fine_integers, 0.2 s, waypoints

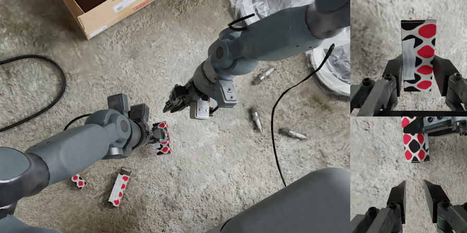R 377 -29 72, 1 60 -80, 33 75 57, 23. L 321 24 48, -13 -36 -92, -32 -87 39, 33. Camera 140 84 1476, 15 -8 -99, -48 -88 0
37655,-2877,7181,-4946,-28547,-9501,2309,32141,2441,4806,27058,-4818,-924,3343

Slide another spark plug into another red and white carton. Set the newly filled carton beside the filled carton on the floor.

36755,-5386,9146,-6465,-28691,-8970,2400,29670,1397,4635,27916,-3994,-540,2852
